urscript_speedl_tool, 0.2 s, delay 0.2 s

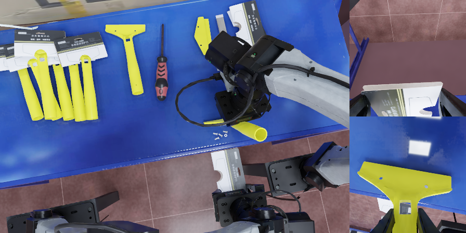R 131 741 105, -9 95 -31, 95 18 26, 22. L 138 793 -58, -5 94 34, -99 0 -17, 67. Camera 799, 0 99 15, 100 0 0

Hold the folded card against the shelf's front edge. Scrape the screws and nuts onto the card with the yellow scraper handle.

speedl(in_tool([0.000, 0.000, 0.000, 0.00, 0.00, 0.00]), a=5) # right
rq_move(255) # right
speedl(in_tool([0.000, 0.000, 0.000, 0.00, 0.00, 0.00]), a=5) # left
rq_move(186) # left
